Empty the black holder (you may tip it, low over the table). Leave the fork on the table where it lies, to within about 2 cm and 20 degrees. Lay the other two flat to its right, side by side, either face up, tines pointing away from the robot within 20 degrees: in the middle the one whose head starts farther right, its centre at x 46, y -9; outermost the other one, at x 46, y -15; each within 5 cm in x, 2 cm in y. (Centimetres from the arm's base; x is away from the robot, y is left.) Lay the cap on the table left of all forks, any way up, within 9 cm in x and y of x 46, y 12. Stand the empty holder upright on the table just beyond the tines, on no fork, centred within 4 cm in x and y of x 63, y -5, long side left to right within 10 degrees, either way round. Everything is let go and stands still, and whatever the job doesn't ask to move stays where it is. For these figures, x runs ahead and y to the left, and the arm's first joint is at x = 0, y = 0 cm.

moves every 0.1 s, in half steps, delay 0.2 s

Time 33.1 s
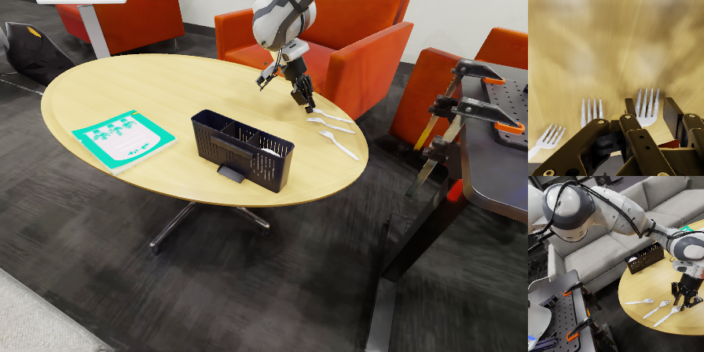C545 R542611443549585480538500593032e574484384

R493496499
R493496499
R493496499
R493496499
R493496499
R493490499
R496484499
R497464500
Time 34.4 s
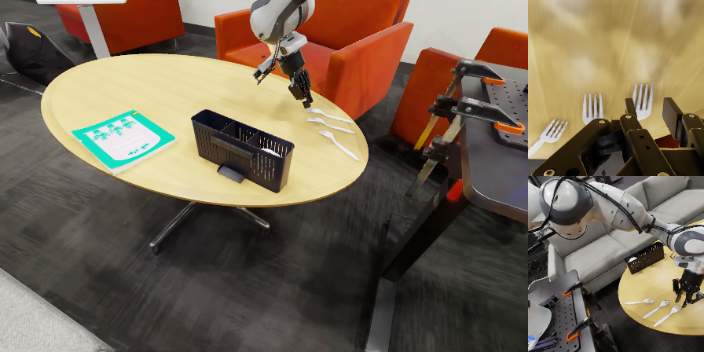C545 R538604445548586483534499594032e573477380

R473376438498402519540
R465378418495388519540
R457390404491380521533
R452402397487374520523
R446424395481372518513
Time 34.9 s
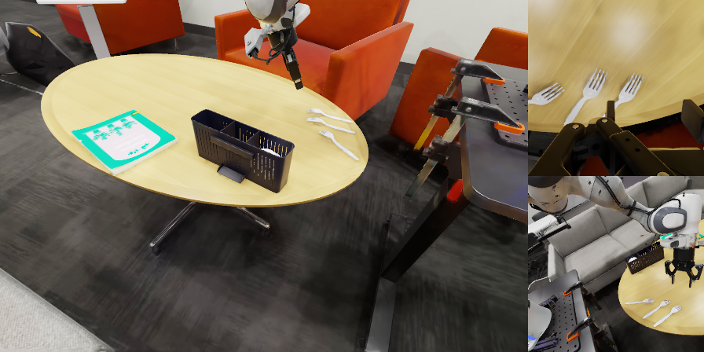C545 R524585440537592511478497597074e569457364

R438444392476372517500
R431464391473372514500
R424476393472370513500
R417484395471370510500
R412486399471368507500
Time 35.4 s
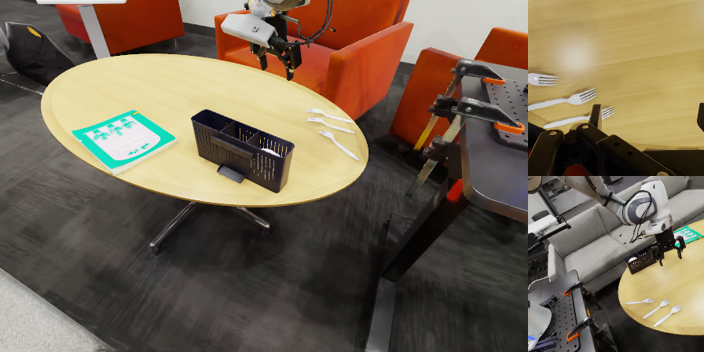C545 R508576424515597521420499560088e572441354

R407486402469368503500
R399486406472368500500
R393488409473370496500
R395492411473370492500
R398502416476378488500
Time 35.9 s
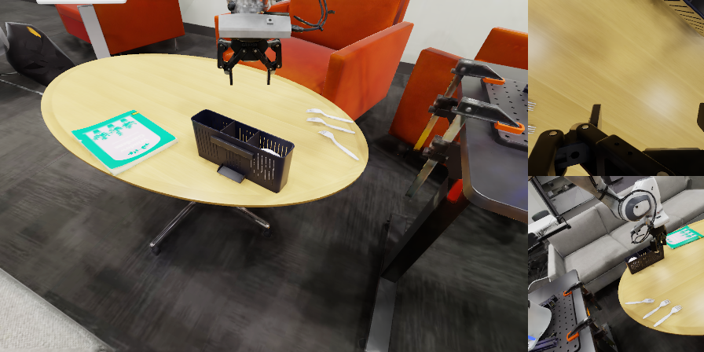C545 R488574403499600505403500477088e574439363

R401512426480386487500
R415522440486406489500
R425526453490424490500
R444526468495448493500
R456522478498464496500
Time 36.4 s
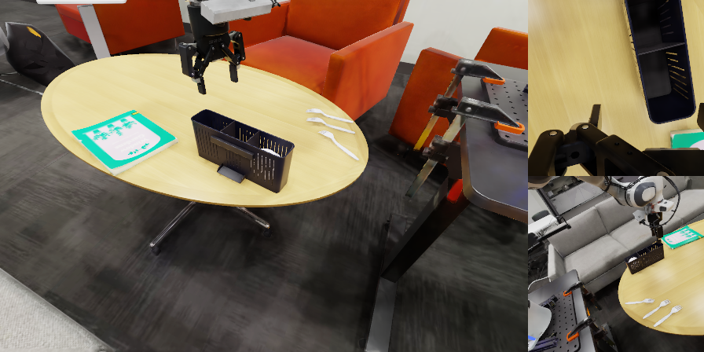C545 R474571390507600494432500427088e571448368

R470518486500476497500
R479514491501482498500
R486510492501486498500
R492510491501488498500
R495508491501488498500
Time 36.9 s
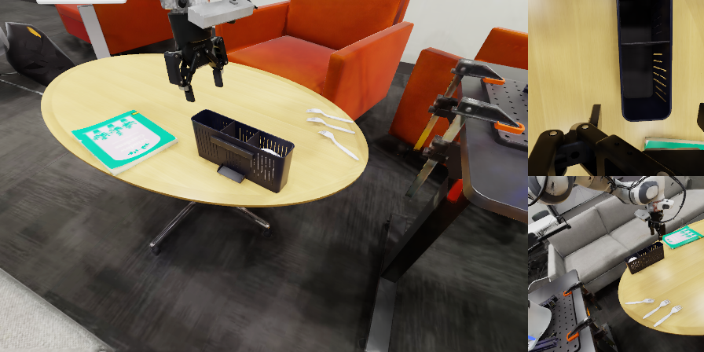C545 R467573387510599492443499418088e569460368

R498508490501488498500
R500508490501488498500
R500508490501488498500
R500508490501488498500
R500508490501488498500
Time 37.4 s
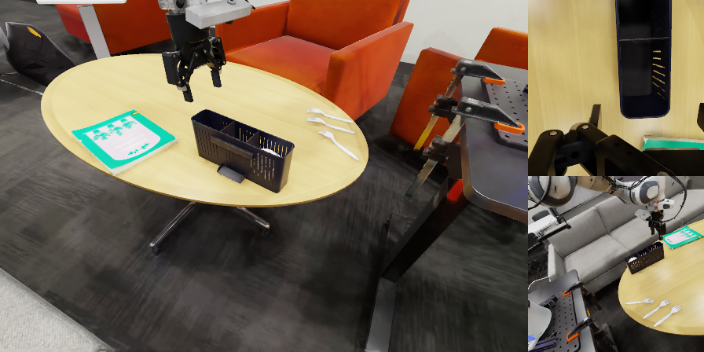C545 R467574387510599492443499418088e568461368

R500508490501488498500
R500508490501488498500
R500508490501488498500
R502506491501492498500
R501504493503492500500
R502504494503492500500
R501504493502492501500
R501504493500494500500
R501504493500494500500
R501504493500494500500
R501504493500494500500
R501504493500494500500
R501504496
R501502498
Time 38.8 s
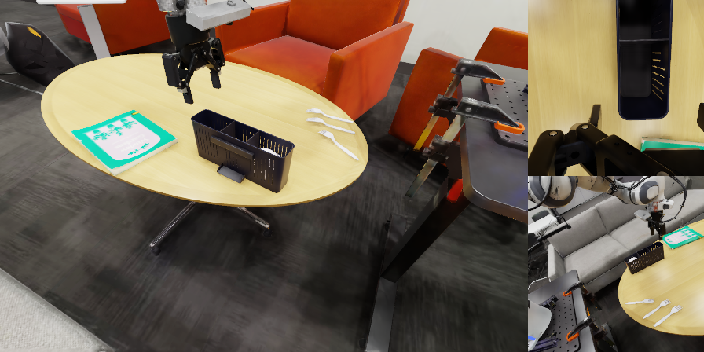C545 R467574387510599493446499416088e568462368

R501502498
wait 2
R503516500
R504530498
R505556497
R505576497
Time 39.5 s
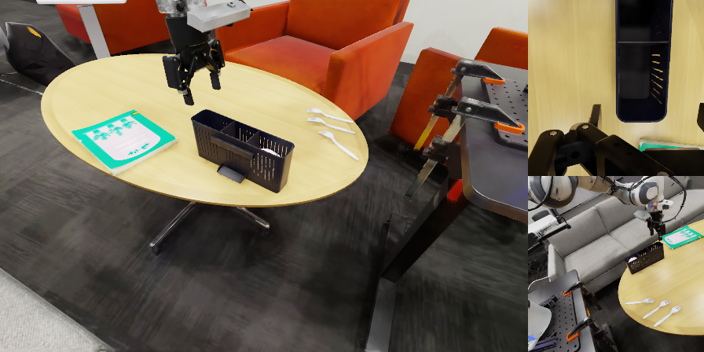C545 R467575386511599493447500415088e568464368

R501586496
R498588496
R494572498
R490558500503498505500
R487536500503498505500
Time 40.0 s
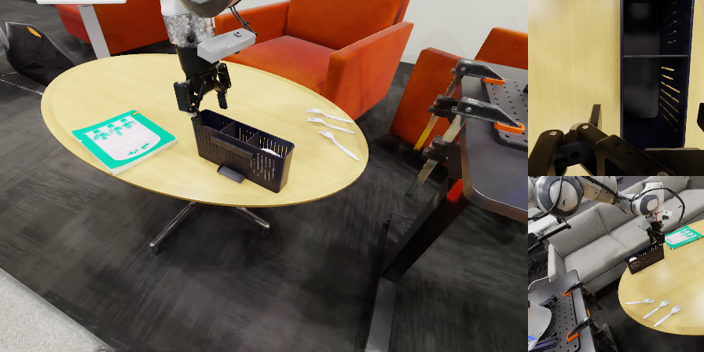C545 R471590385513599492447500415088e568470368

R484520500503498505500
R484508500
R484502500
R487500500
R487500500
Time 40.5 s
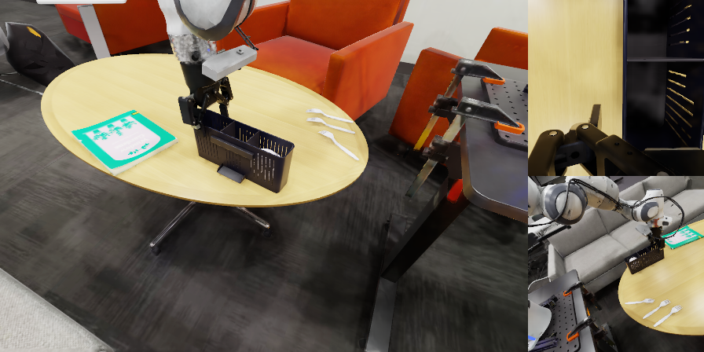C545 R470594385512599492447500415088e568475368

R490502500
R490502500
R490504500
R490504500
R490504500
R491502498
R491502498
R491502498
R493502499
R493502499
R493502499
R493502499
R493502499
R493502499
R494502501
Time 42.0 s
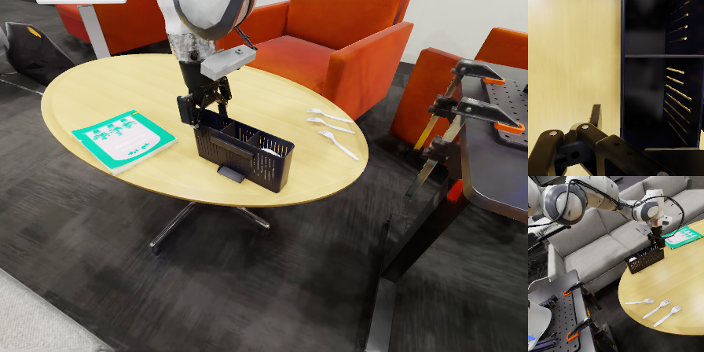C545 R470594385511599493447500415088e568475368

R497502503
R497502503
R497502503
R497502503
R497500503
R497500503
R497500503502500501460
R499500504502500501460
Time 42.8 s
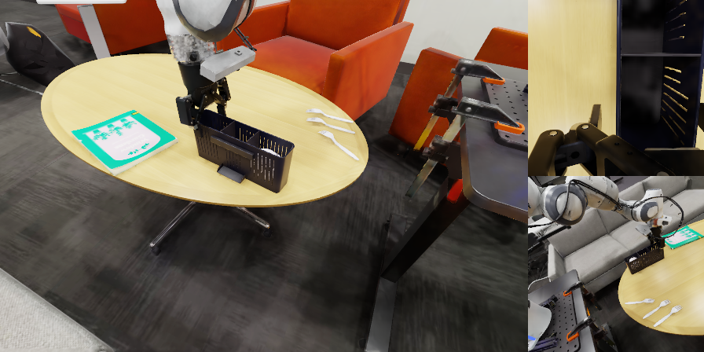C545 R469594384511599493448500415088e568476367

R499500504501500498460
R500502503501500498460
R500502503501500498460
R503502503501500498460
R503502503501500498460
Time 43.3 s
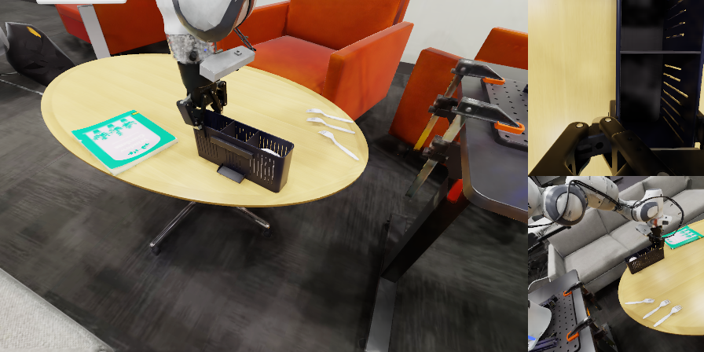C545 R469594384510599493448499415060e568476367

R503502503501500498460
R503502503
R503502503
R503502503
R503502503
R503492503
R502484501500500500490
R501458498497498510490
R499432494493496518490
R504406488488494531490
R518386481479492539490
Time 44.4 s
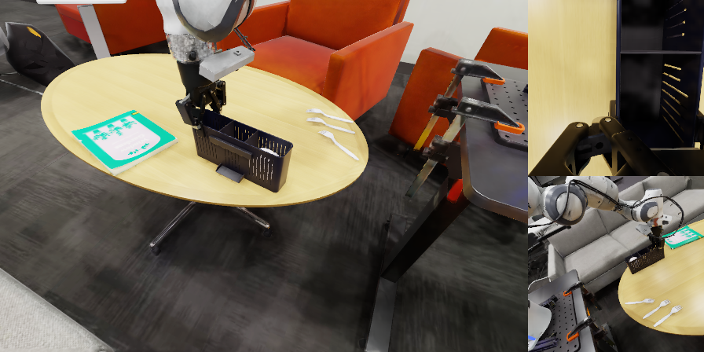C545 R467594385507600494449499414060e568474368

R538380472471490549490
R560378466469488555490
R584382462468486562490
R603390457467482566490
R618406459469482567490
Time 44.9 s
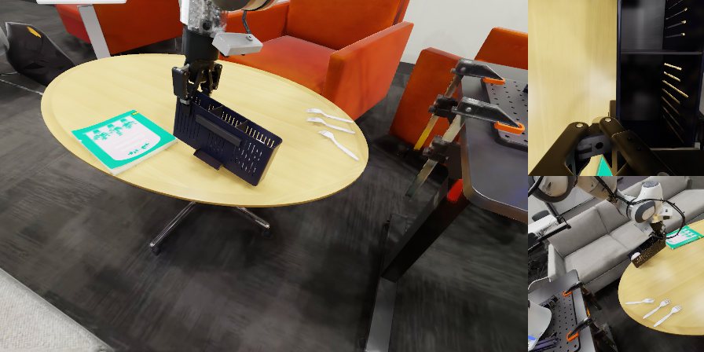C545 R460579385475595483458474413060e573455378

R601422470480486551490
R594426475482486555490
R562440473487490541490
R562446468482488555490
R568450470476486568490
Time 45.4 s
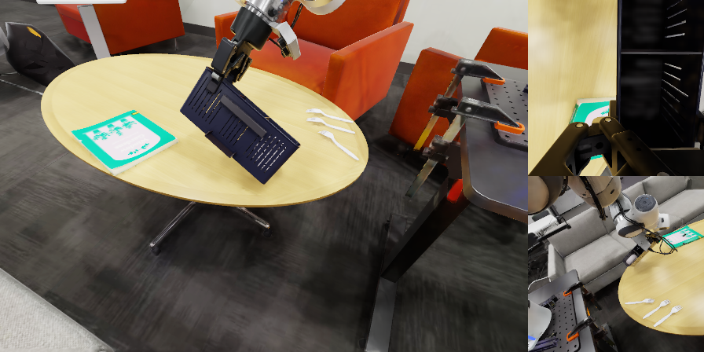C545 R474568383446577465480448417060e595449407

R578458476472486580490
R584458488466488591490
R574458498463492594490
R564454497462492595490e688676499
R500500500500500500490
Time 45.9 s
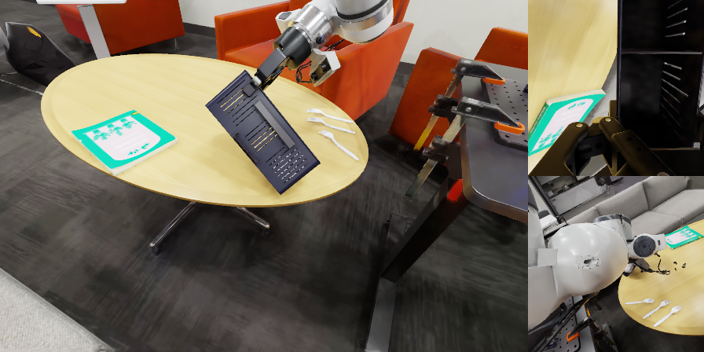C545 R490570382430552451505435424060e624474428

R500500500
R507498501
R507494495
R506492492
R506492492503496503490
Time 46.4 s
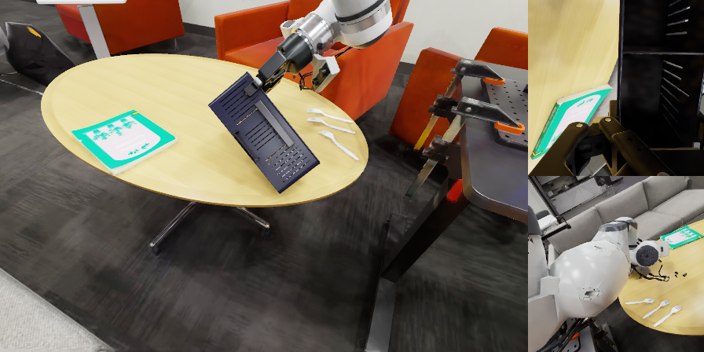C545 R490571385428550452502432427060e627479429

R506492492
R508494493
R508494493
R508494493
R508494493
